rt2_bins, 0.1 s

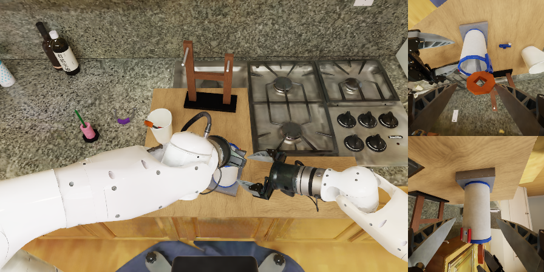R 391 -89 144, 40 81 -43, -90 44 -1, 84. L 404 -25 235, 61 -24 -76, 37 93 1, 72. Camera -3 -2 877, 57 4 -82, 3 -100 -3

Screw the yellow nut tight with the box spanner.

0 128 128 128 128 128 128 0 128 128 129 127 127 139 35
